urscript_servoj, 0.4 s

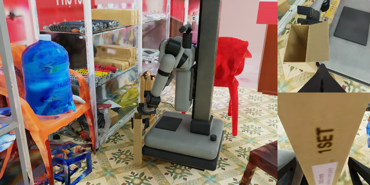R joints -23 13 -84 -63 17 -27 -25, 240 185 228, -15 95 -29, 99 16 0, 79. L joints -39 112 -94 -113 20 -44 -27, 144 276 397, 25 -72 -65, -94 -33 1, 0. Camera -362 1679 1071, 35 -87 -34, -93 -37 0
servoj([-0.3942, 0.2315, -1.4664, -1.0921, 0.2969, -0.4768, -0.4318]) # right
rq_move(31) # right
servoj([-0.6765, 1.9592, -1.6430, -1.9703, 0.3529, -0.7607, -0.4696]) # left
rq_move(255) # left

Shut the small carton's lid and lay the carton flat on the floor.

servoj([-0.3806, 0.1961, -1.4571, -1.0644, 0.2898, -0.4663, -0.4295]) # right
rq_move(40) # right
